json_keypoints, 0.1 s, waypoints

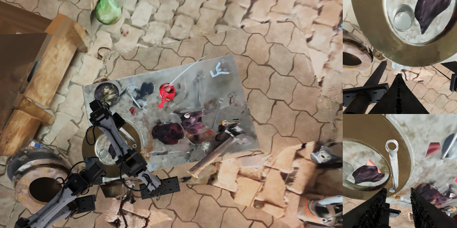R 349 -95 125, -8 -16 -98, 56 -82 9, 44. L 137 62 112, 13 -2 -99, -18 -98 0, 0. Camera 117 -317 1457, 18 -4 -98, -21 -98 0
{"right": {"points": [358.1, -76.3, 242.8, 330.8, -68.7, 121.8, 366.9, -121.5, 127.4]}, "left": {"points": [121.4, 64.7, 231.3, 135.5, 52.6, 112.3, 139.0, 72.3, 112.4]}}

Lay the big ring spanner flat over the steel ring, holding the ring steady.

{"done": true}
